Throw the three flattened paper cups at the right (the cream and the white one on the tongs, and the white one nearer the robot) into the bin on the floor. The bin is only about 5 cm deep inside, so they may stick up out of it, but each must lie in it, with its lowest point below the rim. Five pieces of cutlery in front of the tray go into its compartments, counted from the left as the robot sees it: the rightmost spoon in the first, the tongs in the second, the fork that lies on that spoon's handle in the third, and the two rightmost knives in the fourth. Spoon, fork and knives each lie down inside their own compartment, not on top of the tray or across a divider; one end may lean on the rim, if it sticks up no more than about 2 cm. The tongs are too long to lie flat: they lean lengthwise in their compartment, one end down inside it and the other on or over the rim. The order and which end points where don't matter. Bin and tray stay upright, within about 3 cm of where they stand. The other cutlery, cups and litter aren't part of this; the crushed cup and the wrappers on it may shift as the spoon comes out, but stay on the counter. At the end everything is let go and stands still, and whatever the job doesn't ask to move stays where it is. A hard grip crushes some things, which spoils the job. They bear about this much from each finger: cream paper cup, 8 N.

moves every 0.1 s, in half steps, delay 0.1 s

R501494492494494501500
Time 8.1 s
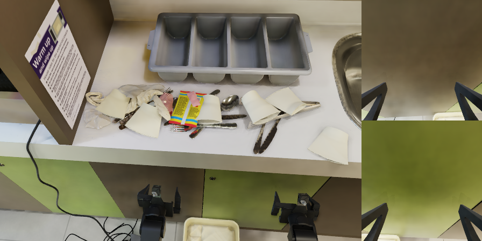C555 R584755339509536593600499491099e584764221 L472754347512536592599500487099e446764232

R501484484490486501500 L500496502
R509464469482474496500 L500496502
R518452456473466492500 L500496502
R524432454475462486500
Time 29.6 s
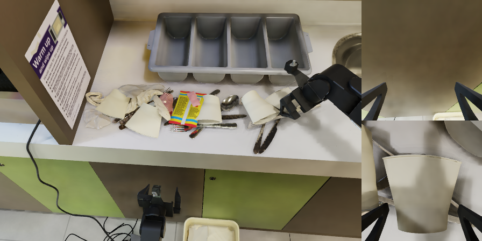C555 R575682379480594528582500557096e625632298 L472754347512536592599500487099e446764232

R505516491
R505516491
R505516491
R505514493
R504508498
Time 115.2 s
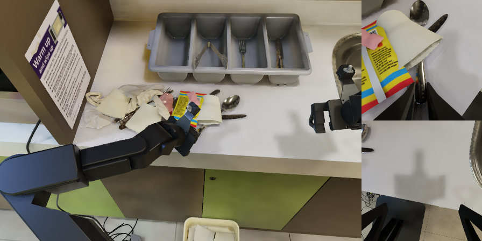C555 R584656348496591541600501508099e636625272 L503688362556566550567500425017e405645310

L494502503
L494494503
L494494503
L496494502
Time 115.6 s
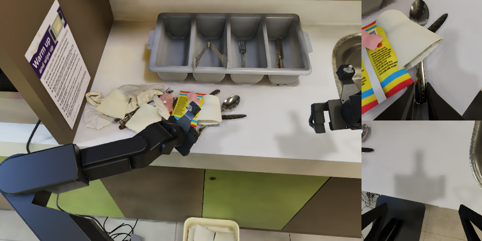C555 R584656348496591541600501508099e636625272 L503688362555567549566500425017e406645311

L496494502
L494494503
L494494503
L494494503
L494494503
L496494502
L494494503
L494494503
L496494502
L494494503
L496494502
L514494497
L533494493
L557492485
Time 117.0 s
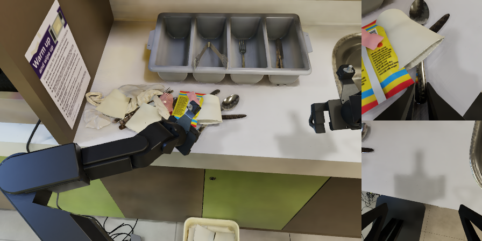C555 R584656348496591541600501508099e636625272 L504688363554568550568500427017e407644312

L568492476
L500500500500500500490
L500500500500500500490
L471502517498486498490
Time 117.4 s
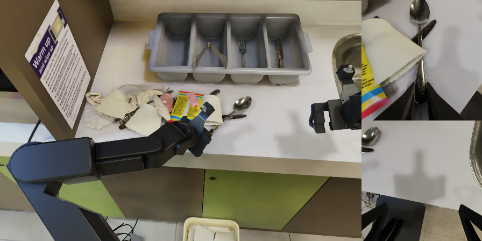C555 R584656348496591541600501508099e636625272 L511688361554568549567500426017e413642316

L485500507498492498490
L488500505
L488500505
L488494503
L486488503
L486484503
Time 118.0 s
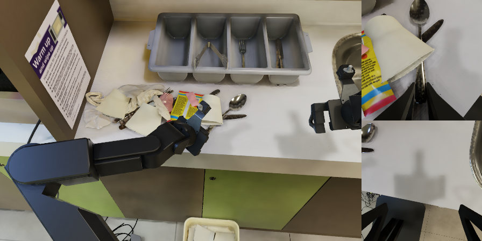C555 R584656348496591541600501508099e636625272 L509688362553568550569500428017e412643315

L486478503
L486478503
L488480505
L488482505
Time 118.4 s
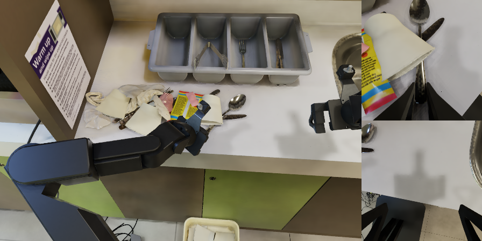C555 R584656348496591541600501508099e636625272 L509688362552569550569499428017e412642315

L488480505
L488480505
L488480505
L492482505
L496484504
L498488504
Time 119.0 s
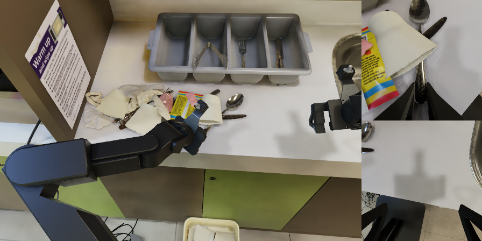C555 R584656348496591541600501508099e636625272 L507688362552570550570498429017e411642314

L498492502
L500494502
L500496502
hold
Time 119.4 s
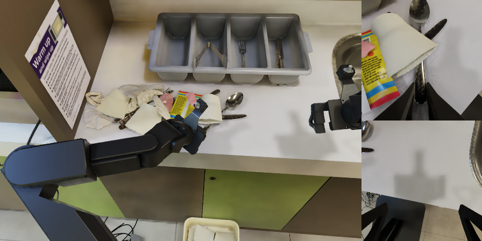C555 R584656348496591541600501508099e636625272 L507687362552569550571499429017e411642314

hold
L514498497
L525498492
L543500482502506500490
L560500472502510502490
L561504468500508502490
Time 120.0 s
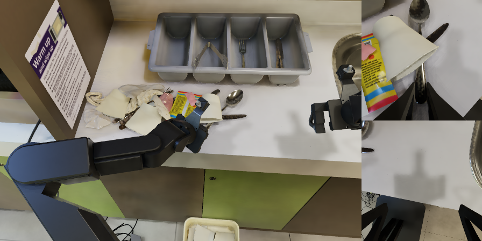C555 R584656348496591541600501508099e636625272 L509686363550569552573499432017e413641316

L561506464500510502490
L555506465500510502490
L547508469500508502490e537508529
L534510475500508502490e522512522
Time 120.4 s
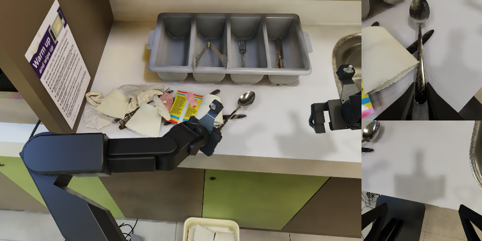C555 R584656348496591541600501508099e636625272 L518685360550568553573500431017e420639320

L524514478498510500490
L512516483496506500490
L511512485
L509512485
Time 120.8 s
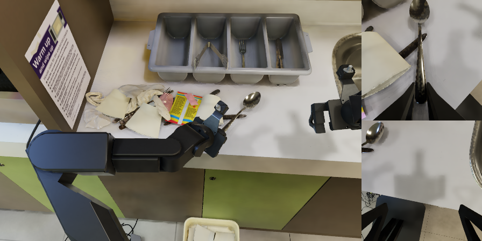C555 R584656348496591541600501508099e636625272 L520685359552568553571500430017e422640322

L509514485498506502490
L509512487
L507506493
L506504495
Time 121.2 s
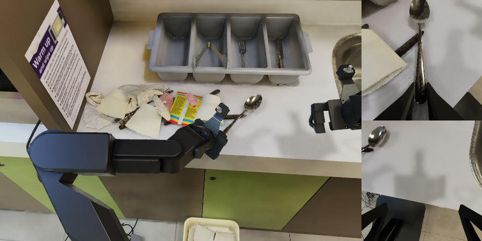C555 R584656348496591541600501508099e636625272 L521686358552568551570500429017e422640322

hold
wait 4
L496482496
L491464493
L483418492
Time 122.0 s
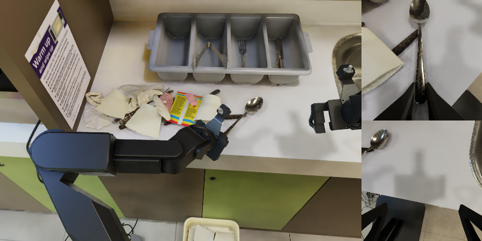C555 R584656348496591541600501508099e636625272 L521686357552570550569500428017e423640322

L475376490504496496490
L465346507511486491490e465464451
L458342522513478489490e468472457
L455352538511472487490
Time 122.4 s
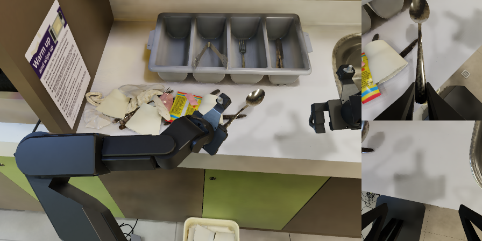C555 R584656348496591541600501508099e636625272 L518667353550570551570501429017e420633316

L446354551511468487490
L434390588505460491490
L425428617501456494490
L424476638496454498490e515500515
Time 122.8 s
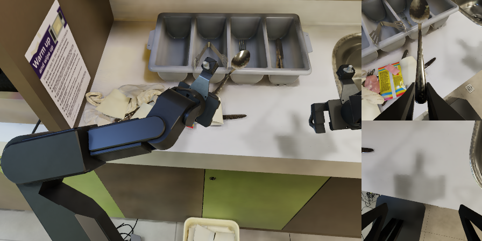C555 R584656348496591541600501508099e636625272 L509646363542565563583501444017e419627310

L426500637492456499490e523510528
L438518634486460497490
L434522637486458501490
L430514635490458501490
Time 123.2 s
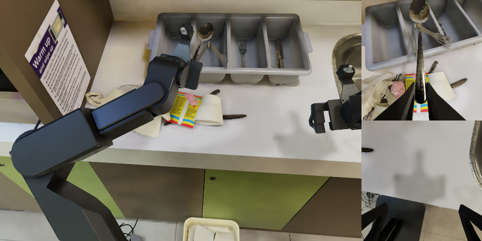C555 R584656348496591541600501508099e636625272 L497646387524569569594500467017e423627314

L430512631492460499490e552514541
L439512604494466499490e544516536
L453514579491474495490
L472498541496486496490
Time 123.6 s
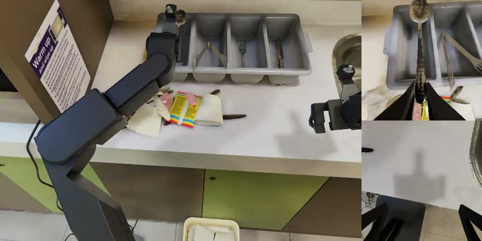C555 R584656348496591541600501508099e636625272 L487649408508572569599501488017e432629321

L480494520500492498490
L485498507
L484500505
L484500505
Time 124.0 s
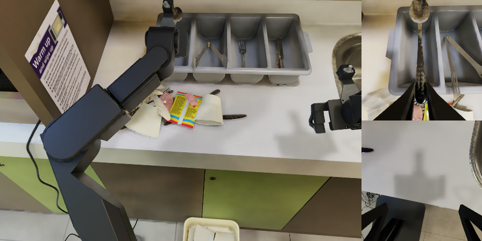C555 R584656348496591541600501508099e636625272 L486648411507573568600500491017e434629322

L484502505
L486500505
L490498503
L494498503
L496498500
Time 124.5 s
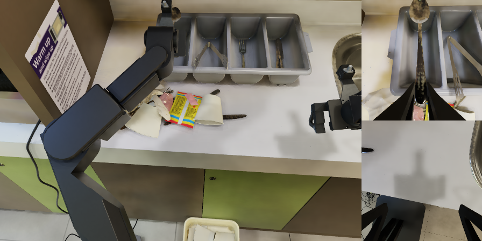C555 R584656348496591541600501508099e636625272 L485649412506573568600500492017e435629322

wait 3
L501512510494500501490
L502524520490500501490
L499544536484498499490
L510564541476502502490
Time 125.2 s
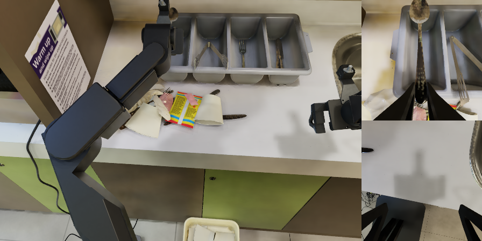C555 R584656348496591541600501508099e636625272 L483650414505575566600500492017e436630323

L507572537476500502490
L499566532480496500490
L496558518482498500490
L499556512486498501490
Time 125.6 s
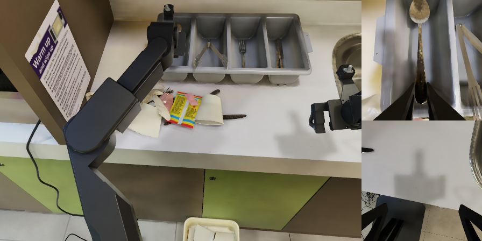C555 R584656348496591541600501508099e636625272 L484663420505584553600500491017e443634328

L507544505492500501490
L510532501
L510524499
L510522497e504496500
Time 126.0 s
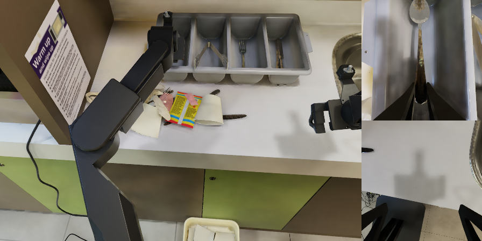C555 R584656348496591541600501508099e636625272 L483669422504587549600500492017e444636331

L510518497e504494498
L502508496
L508496495
L510494495
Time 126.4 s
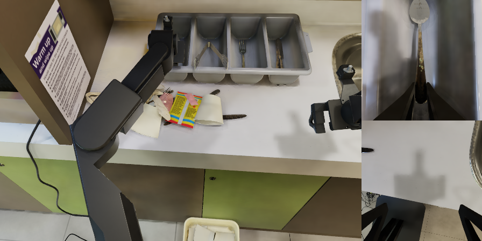C555 R584656348496591541600501508099e636625272 L483673422505588547600499492017e445637331

L510494495502502500514
L510494495502502500514
L510496495500504500512
L506496497
L500496500
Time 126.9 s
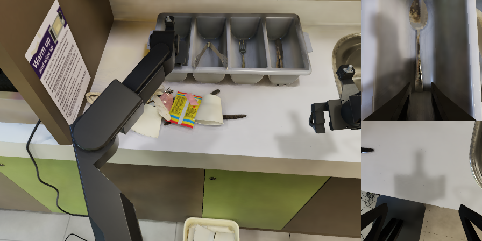C555 R584656348496591541600501508099e636625272 L485673421505588548600499491028e445637331

L498496500
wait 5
L500482504506500499500
L501462506512500499500
L501428492520500498500
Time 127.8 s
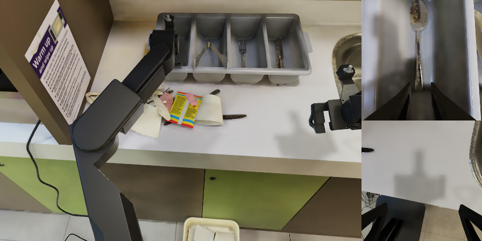C555 R584656348496591541600501508099e636625272 L485672421505587548600499491028e445636330

L504404476524500498500
L499422424510502499500
L487452385494502499500
L483478365490512501509
